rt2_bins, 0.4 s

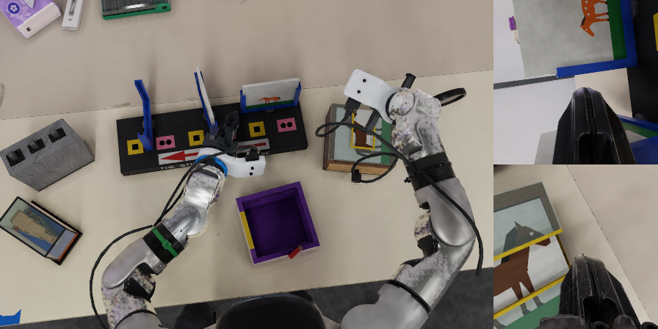R 414 -253 105, 49 14 -86, 78 -52 35, 0. L 412 4 98, 87 -42 -26, -23 12 -97, 0. Camera 70 17 958, 28 -3 -96, -11 -99 0

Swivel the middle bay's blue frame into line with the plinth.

0 128 128 128 128 128 128 255 118 153 127 128 128 128 255
